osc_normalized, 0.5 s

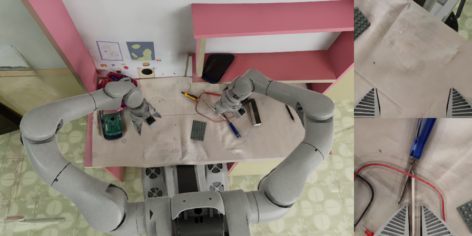R 517 -196 20, 17 15 -97, -65 76 0, 19. L 438 154 109, 0 -10 -99, -57 82 -9, 119. Camera -42 41 1258, 40 -2 -92, -9 -100 -2

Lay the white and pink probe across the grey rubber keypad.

[0.003, 0.002, -0.008, 0.000, 0.000, 0.000, 0.69, 0.000, 0.000, 0.000, 0.000, 0.000, 0.000, -0.99]
